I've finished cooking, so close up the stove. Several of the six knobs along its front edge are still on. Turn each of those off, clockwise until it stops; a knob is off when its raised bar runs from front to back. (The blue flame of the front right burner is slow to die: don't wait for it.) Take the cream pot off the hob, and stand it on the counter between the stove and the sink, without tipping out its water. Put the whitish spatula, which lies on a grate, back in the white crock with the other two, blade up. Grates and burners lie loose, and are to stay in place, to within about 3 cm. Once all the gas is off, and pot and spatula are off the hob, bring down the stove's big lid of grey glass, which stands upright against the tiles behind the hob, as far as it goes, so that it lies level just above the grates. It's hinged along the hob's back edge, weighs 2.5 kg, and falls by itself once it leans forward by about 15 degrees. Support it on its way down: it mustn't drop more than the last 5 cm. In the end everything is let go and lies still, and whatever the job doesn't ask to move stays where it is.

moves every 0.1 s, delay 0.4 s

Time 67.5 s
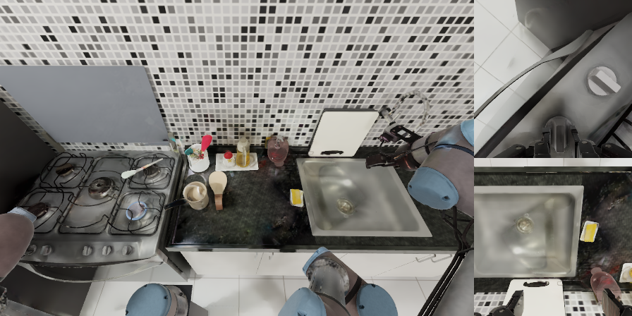C551 R619639360500589545400500500087 L275738318500597525436481574025

L501500501500588522500
L501500501500590523500
L501500501500593523500
L501500501500595524500
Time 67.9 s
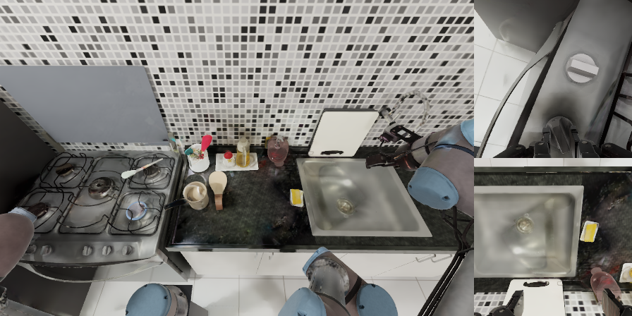C551 R619639360500589545400500500087 L275738318500597524485476596025

L501500501501597524500
L501500501501599525500
L501500501501601525500
L501500501501588522500
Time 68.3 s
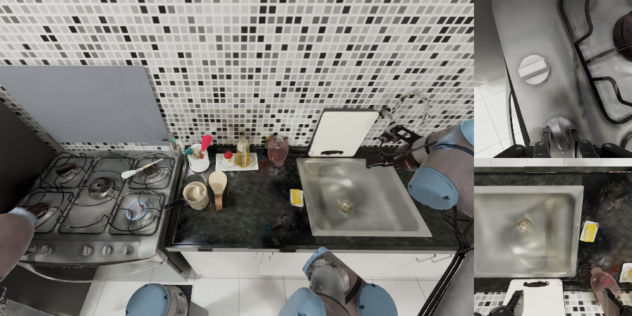C551 R619639360500589545400500500087 L275738318500597524553479582025

L501500501500575519500
L500500500500555514500
L500500500500536509500
L500500500500520505500
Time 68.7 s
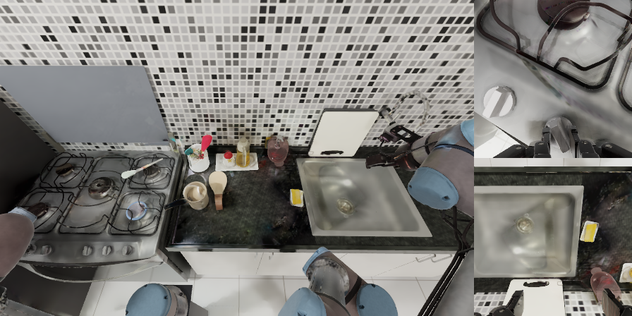C551 R619639360500589545400500500087 L275738318500597524592491537025

L501500500500510502500
L501500501500505501500
hold
hold
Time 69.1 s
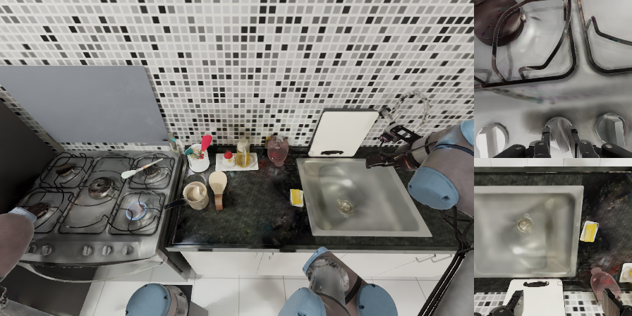C551 R619639360500589545400500500087 L275738318500597524599504486025

L500500500500510502500
L500500500500519505500
L500500500500524506500
L500500500500526507500
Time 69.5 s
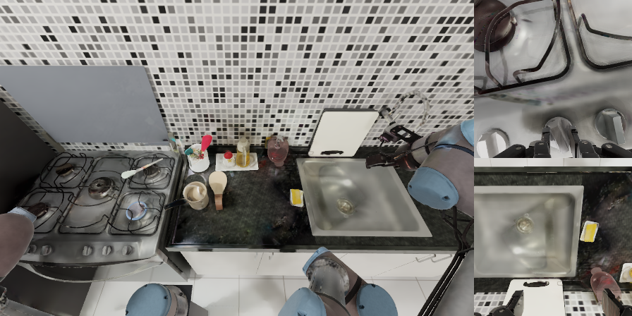C551 R619639360500589545400500500087 L275738318500597524598504481025

L500500500500521505500
L500500500500515504500
L500500500500511503500
L500500500500500500500
